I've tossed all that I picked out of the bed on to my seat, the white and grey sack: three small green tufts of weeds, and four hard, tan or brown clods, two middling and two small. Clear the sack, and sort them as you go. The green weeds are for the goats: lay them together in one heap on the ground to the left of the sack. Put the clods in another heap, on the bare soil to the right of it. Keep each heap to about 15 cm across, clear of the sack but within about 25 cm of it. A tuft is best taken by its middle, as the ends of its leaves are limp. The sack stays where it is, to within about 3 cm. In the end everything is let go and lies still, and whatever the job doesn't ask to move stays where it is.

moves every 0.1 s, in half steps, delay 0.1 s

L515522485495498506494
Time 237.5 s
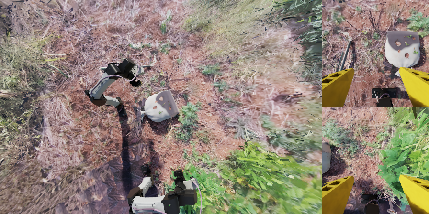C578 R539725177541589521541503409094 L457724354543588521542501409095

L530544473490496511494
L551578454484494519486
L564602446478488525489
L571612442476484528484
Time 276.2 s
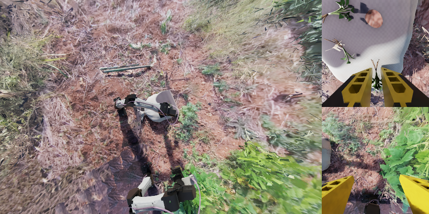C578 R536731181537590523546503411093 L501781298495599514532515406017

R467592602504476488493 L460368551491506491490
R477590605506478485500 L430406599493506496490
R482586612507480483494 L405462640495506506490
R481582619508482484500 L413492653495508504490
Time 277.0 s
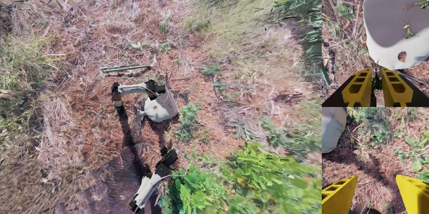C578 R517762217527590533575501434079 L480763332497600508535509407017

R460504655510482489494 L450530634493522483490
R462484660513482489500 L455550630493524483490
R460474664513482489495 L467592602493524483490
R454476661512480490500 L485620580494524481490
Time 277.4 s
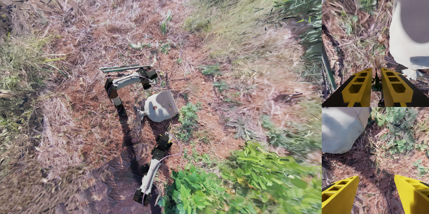C578 R506766245523590538586500449072 L465770358499600504534504406017

R452484658509480491495 L508622549497524480490
R447490653505478494500 L528612533499522479490
R447494653504476493494 L539574525501516480490
R443500648503474495500 L535542518502510483490
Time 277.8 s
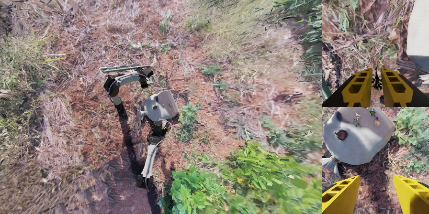C578 R498765268520588544592500460067 L462785362501600501528501404017

R441518639498474495495 L531516514501508485490
R441534631497472494500 L522510509499506488490
R449546607494474495500 L514512503497504492490
R457550583493476496500 L512512502499502493490
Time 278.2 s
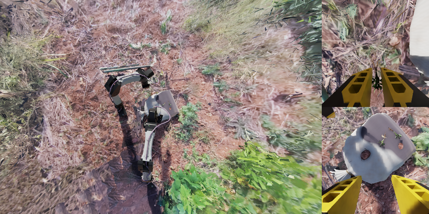C578 R487768296515586549597498474061 L465788364506600503525501403017

R473534543492484498500 L509512500
R486518518495490497500 L505510498
R494506499496494498500 L503506499
R494502499 L500504500
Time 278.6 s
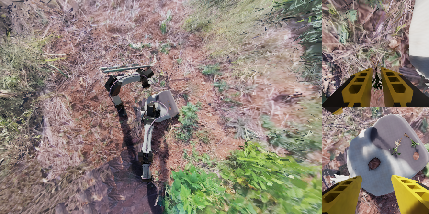C578 R485772301513587548598497480061 L466789364509600503524500403017

R496500500
R496502500
R496500500
R496500500
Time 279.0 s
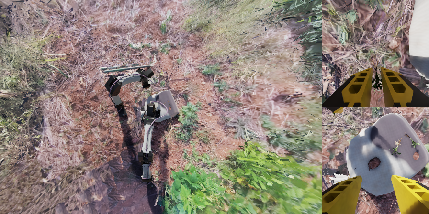C578 R485772301513587548598496481061 L466789364509600502524500403017

R496500500
hold
hold
hold
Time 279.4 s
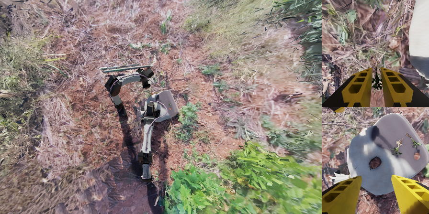C578 R484772301512587548598496481061 L466789364509600502524500403017

hold
R502522517 L498524499
R506544532 L498546499
R506560544 L500560500
R507570547 L506560505
R507558538 L513542509503500495490
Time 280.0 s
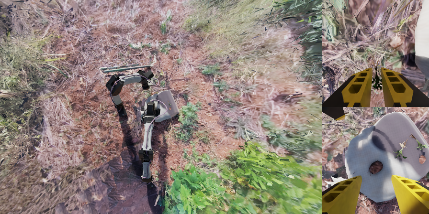C578 R484778304512587547598496481061 L464797362506600500524498403017

R508536531 L516528513505500494490
R508520520 L516520513505500494490
R507512517505500498500 L513516509505500496490
R508510515 L510510507
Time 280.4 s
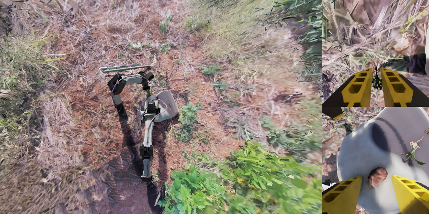C578 R485784307512588546598496482061 L465802363507600500524499403017

R508512511 L508506506
R506512510 L506500505
R506510510 L505500503
R506510510 L504500502
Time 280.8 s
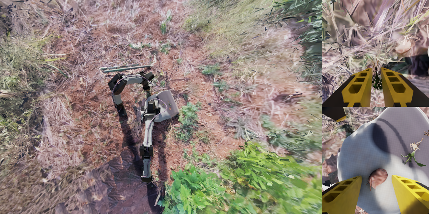C578 R485784308512588546598496482061 L465803363507600501524499403017

R506510510 L504500502
R505510507
R505510507
R504510505
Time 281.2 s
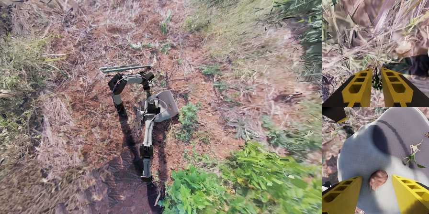C578 R485784309512587547598496482061 L466803364508600501524500403017

R504510502
R503508499
R500508500
R500508500
R500506500
R501506498
R500506500500500500460 L500500500500500500516
